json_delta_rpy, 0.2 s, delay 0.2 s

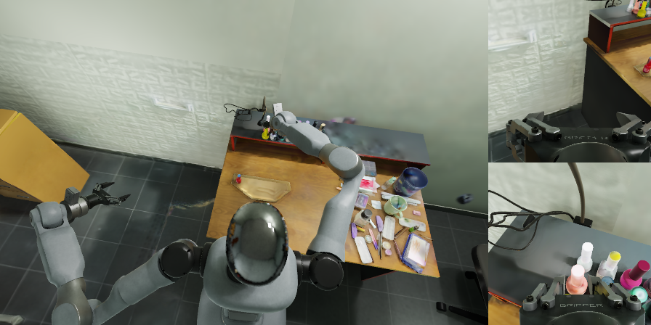R 774 -50 236, 60 18 -78, 29 -96 0, 32. L 302 586 280, 70 -40 -59, -49 -87 1, 102. Camera -145 31 1321, 52 2 -85, 8 -100 2

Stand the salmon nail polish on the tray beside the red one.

{"right": {"position": {"x": 2.8, "y": 0.9, "z": -3.7}, "rotation": {"roll": 0.1, "pitch": 0.0, "yaw": -0.4}, "grip": 0.00}}
